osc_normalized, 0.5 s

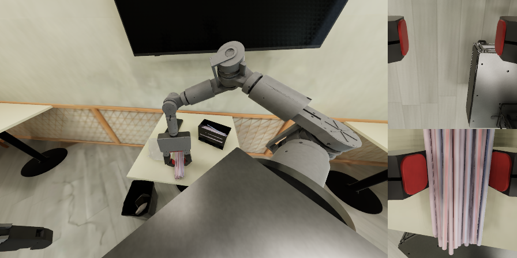R 506 -202 23, 0 1 -100, -53 -85 0, 37. L 458 419 173, -1 -3 -100, 0 -100 3, 106. Base. Head -38 42. Camera 121 -35 717, 58 -46 -67, -62 -78 0

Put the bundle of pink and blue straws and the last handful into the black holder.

[-0.014, -0.103, 0.494, -0.008, 0.009, 0.077, 0.49, 0.000, 0.000, 0.000, 0.000, 0.000, 0.000, -1.00, 0.000, 0.000, 0.002, 0.000, 0.000]
